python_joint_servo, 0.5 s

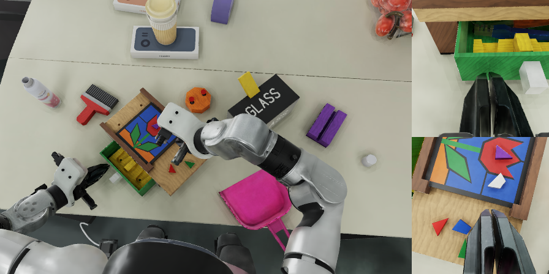R joints -79 -28 52 1 79 72 -4, 280 69 101, 17 56 -81, 95 -32 -2, 0. L joints -43 92 -121 -1 -68 -63 -3, 214 233 37, 73 -50 -46, -57 -82 -2, 0. Camera 70 -22 728, 34 6 -94, 16 -99 0
right.servo_j([-1.377, -0.486, 0.909, 0.015, 1.381, 1.263, -0.078])
right.gripper.move(0.000)
left.servo_j([-0.749, 1.614, -2.119, -0.009, -1.179, -1.107, -0.049])
left.gripper.move(0.000)

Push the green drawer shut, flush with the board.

right.servo_j([-1.405, -0.506, 0.956, 0.018, 1.420, 1.222, -0.085])
left.servo_j([-0.846, 1.575, -2.083, -0.085, -1.185, -0.931, 0.000])
